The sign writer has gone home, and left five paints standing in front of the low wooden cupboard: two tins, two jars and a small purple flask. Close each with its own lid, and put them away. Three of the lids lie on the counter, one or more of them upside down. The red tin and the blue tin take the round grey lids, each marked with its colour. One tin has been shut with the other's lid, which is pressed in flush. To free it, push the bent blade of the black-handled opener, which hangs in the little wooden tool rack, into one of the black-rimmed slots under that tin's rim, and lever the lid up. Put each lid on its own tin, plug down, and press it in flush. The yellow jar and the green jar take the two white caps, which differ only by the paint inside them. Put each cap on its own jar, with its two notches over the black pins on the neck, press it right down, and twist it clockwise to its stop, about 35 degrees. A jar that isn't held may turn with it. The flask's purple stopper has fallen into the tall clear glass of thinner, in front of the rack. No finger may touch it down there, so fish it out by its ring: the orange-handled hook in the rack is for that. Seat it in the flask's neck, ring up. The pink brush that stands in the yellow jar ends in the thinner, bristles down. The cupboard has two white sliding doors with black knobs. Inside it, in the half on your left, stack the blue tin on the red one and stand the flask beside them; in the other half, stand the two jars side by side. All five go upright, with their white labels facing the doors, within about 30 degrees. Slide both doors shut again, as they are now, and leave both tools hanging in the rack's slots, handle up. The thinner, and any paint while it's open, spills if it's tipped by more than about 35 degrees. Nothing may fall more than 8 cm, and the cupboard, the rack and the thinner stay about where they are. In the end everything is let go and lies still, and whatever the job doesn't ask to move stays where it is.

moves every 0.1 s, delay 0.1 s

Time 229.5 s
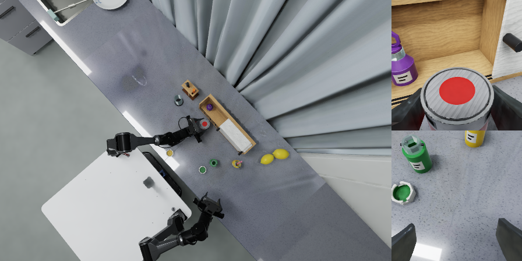C585 R523795193533574558587500451069 L515816293585534541543500410060

L501491503
L501493502
L501494500
L500495499
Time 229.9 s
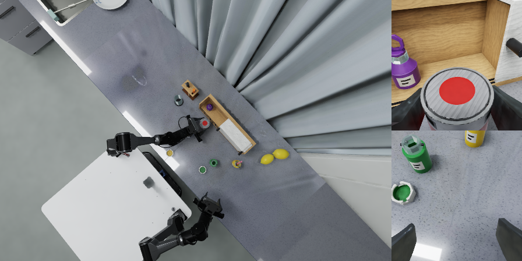C585 R523795193533574558587500451069 L516815294585532542544500410060

L500497499
L500498499
L500498499
L500498499
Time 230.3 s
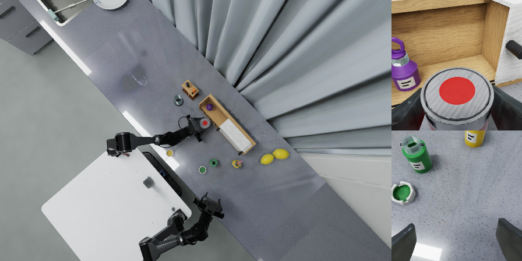C585 R523795193533574558587500451069 L516815294585532542544501410060

hold
L511500507
L523502515
L531505520
